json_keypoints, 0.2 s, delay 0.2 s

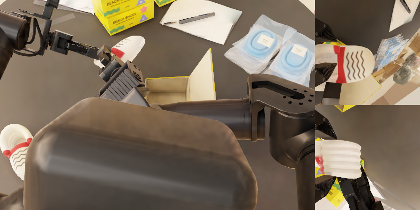R 491 205 194, 75 35 -56, 13 76 64, 69. L 517 248 162, 20 -88 -43, -60 -45 66, 40. Camera 20 -37 833, 49 13 -86, 26 -97 0
{"right": {"points": [401.4, 163.1, 260.9, 485.7, 171.6, 164.8, 496.9, 239.2, 222.3]}, "left": {"points": [493.2, 353.5, 213.3, 498.6, 233.9, 181.9, 534.9, 261.3, 142.0]}}

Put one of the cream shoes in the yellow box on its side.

{"right": {"points": [399.6, 163.7, 260.0, 484.5, 178.2, 168.7, 493.9, 234.0, 216.2]}, "left": {"points": [491.3, 364.1, 217.8, 496.3, 244.2, 187.0, 533.4, 272.2, 146.2]}}
